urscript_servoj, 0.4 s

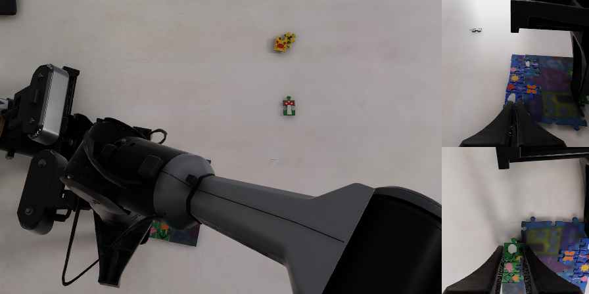R joints 60 122 -81 0 54 -19, 197 43 20, 0 -2 -100, 98 -18 0, 18. L joints -7 127 -51 96 -67 -18, 278 62 11, -10 -89 -44, -99 10 2, 1. Camera 19 -10 831, 31 -6 -95, -1 -100 6
servoj([1.0525, 2.1214, -1.4131, -0.0050, 0.9367, -0.3375]) # right
rq_move(210) # right
servoj([-0.1279, 2.2201, -0.8876, 1.6716, -1.1637, -0.3212]) # left
rq_move(252) # left

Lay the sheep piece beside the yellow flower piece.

servoj([1.0536, 2.1202, -1.4233, -0.0073, 0.9439, -0.3356]) # right
rq_move(222) # right
